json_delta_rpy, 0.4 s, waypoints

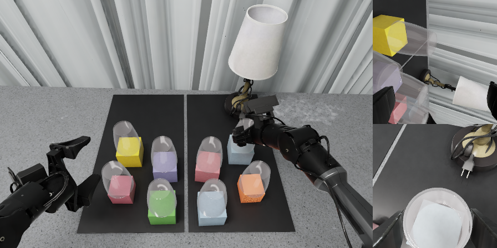R 411 -169 145, 66 23 -71, 32 -95 -1, 65. L 248 224 235, 89 -31 -35, 38 5 92, 99. Camera -22 4 699, 63 1 -77, 1 -100 0

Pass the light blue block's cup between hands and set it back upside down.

{"right": {"position": {"x": 0.4, "y": 0.9, "z": -1.4}, "rotation": {"roll": 0.2, "pitch": -0.2, "yaw": -0.1}}, "left": {"rotation": {"roll": 0.1, "pitch": 0.7, "yaw": -0.1}}}
